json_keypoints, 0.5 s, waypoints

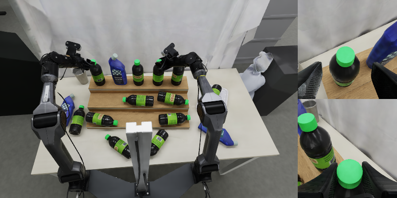R 529 -127 312, 54 64 -54, 76 -65 -1, 30. L 518 258 346, 65 -36 -67, -47 -88 0, 63. Camera -159 -22 976, 56 -4 -83, -6 -100 0
{"right": {"points": [464.1, -204.3, 376.9, 510.3, -111.0, 312.2, 548.4, -143.5, 311.8]}, "left": {"points": [439.6, 301.1, 426.1, 498.3, 221.6, 346.1, 537.9, 295.1, 345.7]}}

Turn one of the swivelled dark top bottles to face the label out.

{"right": {"points": [462.3, -202.5, 380.7, 522.7, -120.3, 316.6, 538.6, -134.8, 316.6]}, "left": {"points": [439.8, 301.6, 426.2, 498.1, 222.2, 346.1, 538.0, 294.9, 346.0]}}
